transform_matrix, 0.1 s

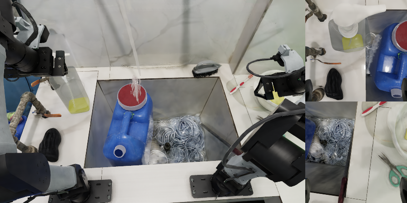R 227 -384 238, 40 11 -91, 14 -99 -6, 98. L 272 281 312, 44 1 -90, 0 -100 -1, 98. Camera -117 0 721, 55 -2 -83, -5 -100 0
right matrix: 0.908 0.141 0.395 0.227 0.107 -0.989 0.107 -0.384 0.406 -0.055 -0.912 0.238; gripper: 0.098
left matrix: 0.897 0.005 0.442 0.272 0.001 -1.000 0.010 0.281 0.442 -0.008 -0.897 0.312; gripper: 0.098

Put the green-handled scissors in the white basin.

right matrix: 0.809 0.419 0.411 0.213 0.360 -0.907 0.217 -0.438 0.464 -0.028 -0.885 0.190
